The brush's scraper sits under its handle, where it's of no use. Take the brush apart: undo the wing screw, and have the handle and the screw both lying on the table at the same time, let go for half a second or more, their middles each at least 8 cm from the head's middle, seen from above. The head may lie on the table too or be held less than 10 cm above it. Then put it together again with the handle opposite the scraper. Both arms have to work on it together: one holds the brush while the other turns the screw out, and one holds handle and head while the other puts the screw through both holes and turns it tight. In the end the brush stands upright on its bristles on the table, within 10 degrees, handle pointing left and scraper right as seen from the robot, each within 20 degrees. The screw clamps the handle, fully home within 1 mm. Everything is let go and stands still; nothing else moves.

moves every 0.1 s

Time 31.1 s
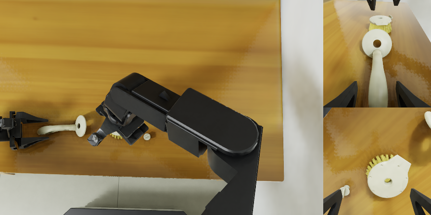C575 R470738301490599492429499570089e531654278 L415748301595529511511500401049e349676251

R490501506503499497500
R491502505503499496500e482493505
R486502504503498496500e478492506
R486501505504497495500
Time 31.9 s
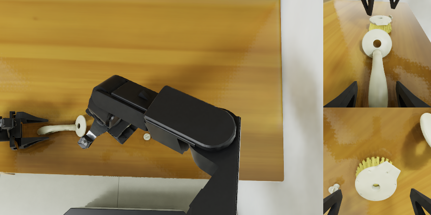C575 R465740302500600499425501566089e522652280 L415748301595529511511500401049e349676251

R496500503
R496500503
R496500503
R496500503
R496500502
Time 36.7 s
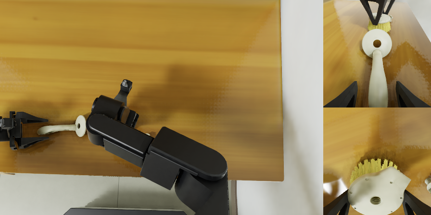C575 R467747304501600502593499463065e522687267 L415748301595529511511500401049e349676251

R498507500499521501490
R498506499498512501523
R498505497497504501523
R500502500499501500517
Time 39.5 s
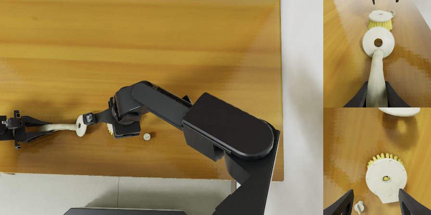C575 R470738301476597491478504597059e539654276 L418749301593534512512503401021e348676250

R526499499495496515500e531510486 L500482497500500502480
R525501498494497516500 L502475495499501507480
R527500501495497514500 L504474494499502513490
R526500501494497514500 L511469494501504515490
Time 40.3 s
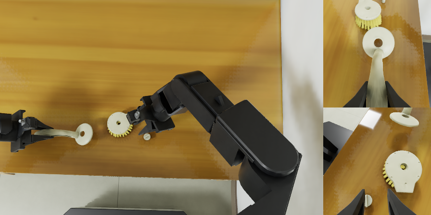C575 R482737298438572467456503590028e550661269 L423735295572569506508500400021e341664248

R522503499494496514500 L511472493501504517490e499484505
R521505498495496513500 L511473491500504517490e501486507
R522509497495496510500 L513474492500503517490
R515511497497497505500 L521476502502505513490
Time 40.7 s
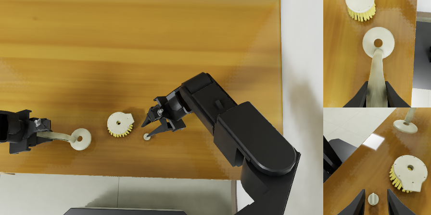C575 R488738297428555458450500587029e550662269 L424728292551586503507499400021e342659251

R510514500499500500500 L529484505502507509490
R501510498 L530492506500506507490
R499507497 L517494505501504503490
R500509495 L510494508502502503490
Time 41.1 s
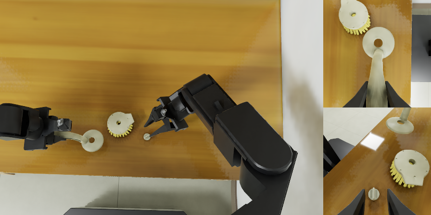C575 R488740297427554458450499587029e549662270 L433725292544590499499499400021e348659258

R500509497 L508495508501502505490
R500509496 L511494509501502504490
R501509496 L513493509502502503490
R501508496 L508495508501501503490
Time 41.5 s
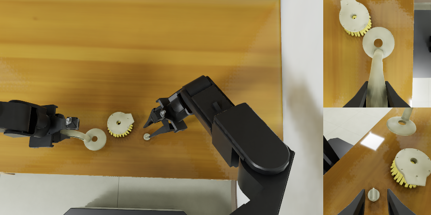C575 R488741297427554458450499587029e548664270 L437725293539592498497499400021e352658261

R501508497 L507495508501501503490
R500507496 L508495509502501504490
R500507497 L508495508501501503490
R501506497 L506495506
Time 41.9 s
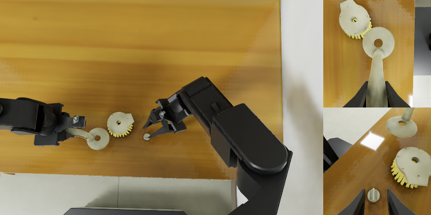C575 R487743297427554458450499587029e547664270 L439724294536593498496499400021e355658264

R502505497 L502496507
R502504497 L499497506
R502504497 L500496506
R502504497 L500496506
R501503498 L500496506
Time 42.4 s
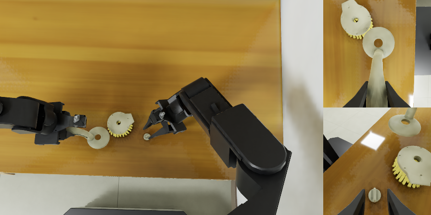C575 R487744296427554458450500587029e547665270 L439724295536593498496500400021e355657264

L501497504
L501499501
hold
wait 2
R499505498 L510500508502500500490
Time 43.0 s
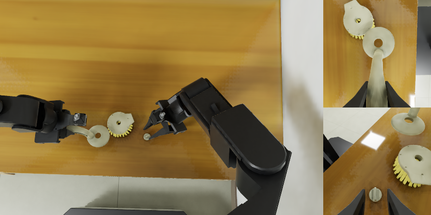C575 R488744296427555458450500587029e547665270 L440723296536593499496500400021e356657265

R498509497500499501500 L520500515
R498509496 L518500513
R499507498 L514500512502500499490
R499503500 L510502512
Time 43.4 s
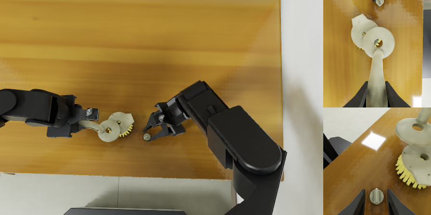C575 R487747295427554457449500586029e545667270 L447723300536593500495502400021e362658269

R499503500 L510502514502499500490
R498503499 L512500510
R499503499 L509500508
R499502499 L505502508502499500490
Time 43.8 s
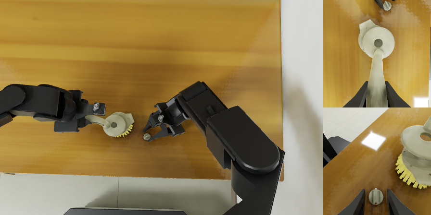C575 R487748295427554457449500586029e545667270 L450724303536593501495503400021e366658271

R500502499 L506502507
L506502505
R499501499 L504502504
L502504503
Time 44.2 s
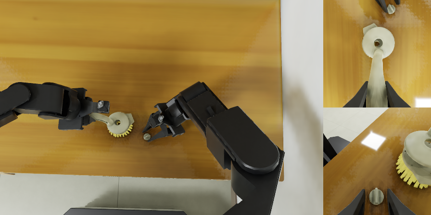C575 R487748295427554457449500586029e545667270 L453725305537593502495504400021e368659272

L500506502
L499506501
R499500500500500500471 L499506499
R499500500500500500471 L499505498
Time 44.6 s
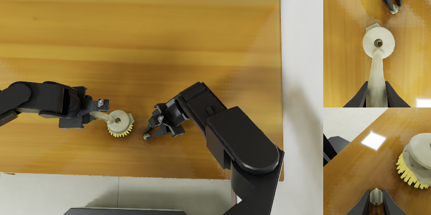C575 R486748295428554457449500586008e544668270 L453725306537593503496505400021e368659272

R499500500500500500484 L500505498
L500505498
L500505497
L500503497
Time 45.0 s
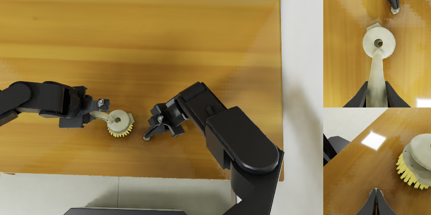C575 R486748295428554457449500586002e544668270 L453725306537593504496505400021e368659272

L499503497
L500503497
L499503498
hold
hold
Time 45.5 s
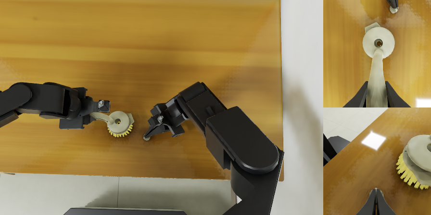C575 R486748295428554457449500586002e545667270 L453726305536593503496505400021e368659272

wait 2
R500486500
R500471500
R496461502
R496456509502500502499
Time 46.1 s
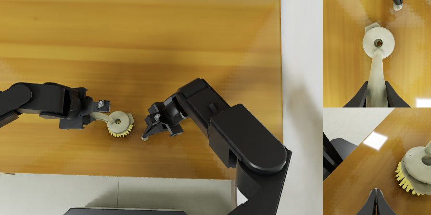C575 R485741295429555457449502586002e546664270 L453726305536593503496505400021e368659272

R485462515
R476468517501498502499
R470479520
R468487521
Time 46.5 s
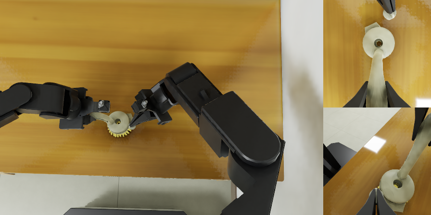C575 R475731300428553455448500585002e541659274 L453726305536593503496505400021e368659272

R481494516
R491499515
R493500514
R490499513
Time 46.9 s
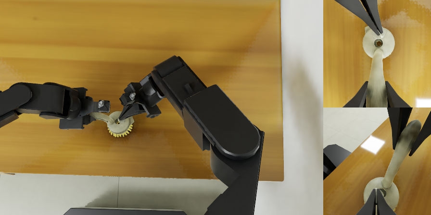C575 R469730304428553456448501585002e533658277 L453726305536593503496505400021e368659272

R491498511
R495499510
R497499510
R499501505
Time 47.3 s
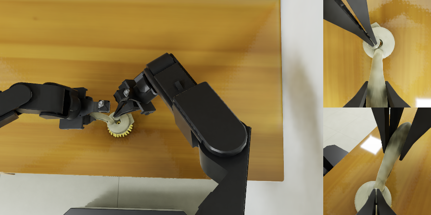C575 R466731306428553456448501585002e528658278 L453726305536593503496505400021e368659272

R501502502
R502503499
R502502499
R502501498
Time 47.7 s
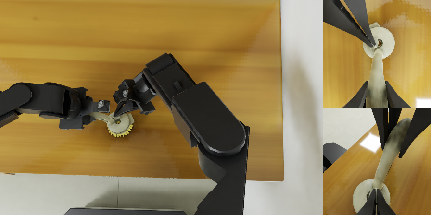C575 R466732307429555456448500585002e527659278 L453726305536593503496505400021e368659272

R503500499
R502499499
R502499499
R502498499
R502499499
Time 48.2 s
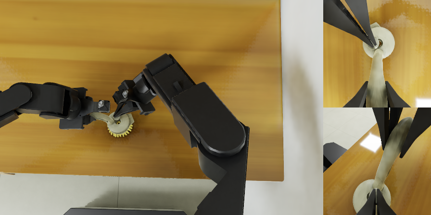C575 R466732306429555456448500585002e527659278 L453726305536593503496505400021e368659272

R502499499
R502500500
R502499500
hold
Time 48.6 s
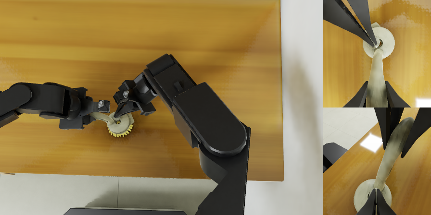C575 R466732306428555456448500585002e528659278 L453726305536593503496505400021e368659272

hold
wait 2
R499502499
R499504498
R498505496
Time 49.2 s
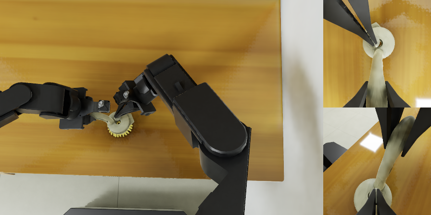C575 R466733306429555457448500585002e528659278 L453726305536593503496505400021e368659272

R498506495
R498505495
R499505496
R500504496
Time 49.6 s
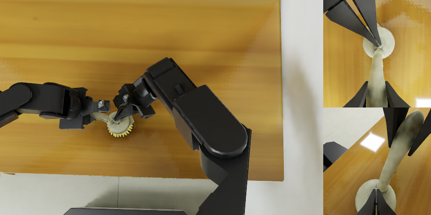C575 R466735304429555456448500585002e528660277 L453726305536593503496505400021e368659272

R500505496
R499503497
R499502498
R498500499
